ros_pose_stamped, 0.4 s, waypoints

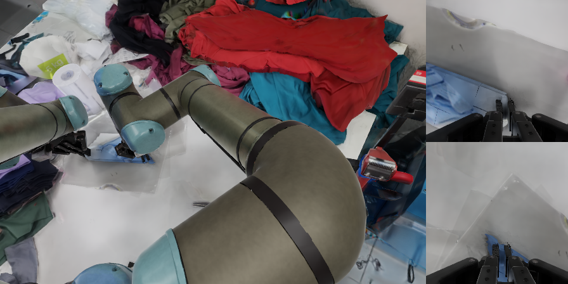R 344 408 31, -12 11 -99, -70 70 16, 9. L 316 604 30, 9 -17 -98, -46 87 -20, 9. Camera 76 0 756, 43 26 -86, 29 -95 -15
right_pose: {position: {x: 0.3440, y: 0.4082, z: 0.0312}, orientation: {x: 0.380, y: -0.921, z: -0.075, w: 0.034}}
right_gripper: {position: 0.0086}
left_pose: {position: {x: 0.3157, y: 0.6036, z: 0.0301}, orientation: {x: -0.238, y: 0.966, z: -0.095, w: 0.024}}
left_gripper: {position: 0.0088}

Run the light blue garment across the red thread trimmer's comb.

right_pose: {position: {x: 0.3439, y: 0.4080, z: 0.0312}, orientation: {x: 0.381, y: -0.921, z: -0.075, w: 0.034}}
right_gripper: {position: 0.0191}
left_pose: {position: {x: 0.3156, y: 0.6037, z: 0.0303}, orientation: {x: -0.238, y: 0.966, z: -0.095, w: 0.022}}
left_gripper: {position: 0.0195}
